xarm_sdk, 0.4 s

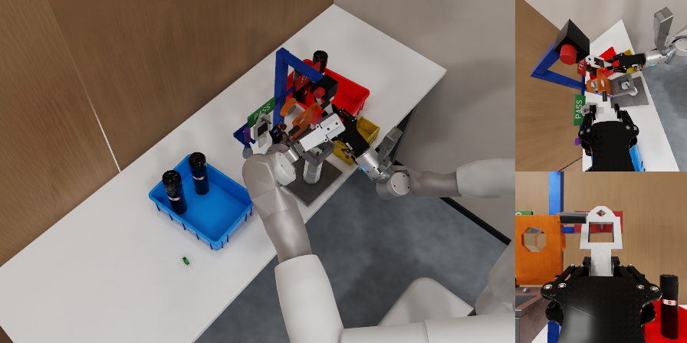R 596 -131 190, 90 -1 44, -2 -100 0, 25. L 581 56 275, 39 -71 -58, -82 2 -57, 45. Camera 168 610 1183, 37 -40 -84, -73 -68 0
right.set_servo_cartesian([596.4, -130.7, 190.3, 0.4, -64.0, 178.7])
right.set_gripper_position(299)
left.set_servo_cartesian([581.5, 55.7, 274.9, -135.4, -35.2, -120.7])
left.set_gripper_position(523)

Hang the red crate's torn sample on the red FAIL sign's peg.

right.set_servo_cartesian([597.3, -129.9, 190.5, 0.5, -63.8, 178.4])
right.set_gripper_position(0)
left.set_servo_cartesian([581.4, 55.7, 274.7, -135.5, -35.2, -120.7])
left.set_gripper_position(531)
